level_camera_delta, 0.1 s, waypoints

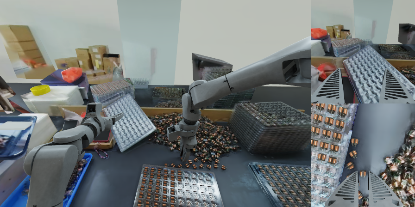R 149 575 432, 0 100 0, -14 0 99, 28. L -243 397 566, 0 34 94, 100 0 0, 119. Base. Camera 600, 0 50 87, 100 -1 0

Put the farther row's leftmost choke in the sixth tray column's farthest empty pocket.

R500503500500499499501 L499501500498500501500 B499500500
